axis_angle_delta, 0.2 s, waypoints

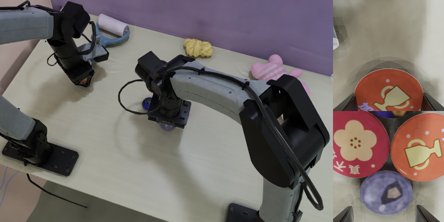R 191 6 30, 1 4 -100, 6 -100 -3, 50. L 250 302 27, 5 0 -100, -54 -84 -3, 49. Camera -101 -67 711, 42 11 -90, 30 -95 2

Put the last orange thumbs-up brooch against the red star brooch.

right position: 0.4 -1.0 4.4; rotation: 0.60 -0.45 -0.66 3.3; gripper: 7.5
left position: 1.3 -1.4 4.3; rotation: -0.05 -1.00 0.06 4.4; gripper: 4.4
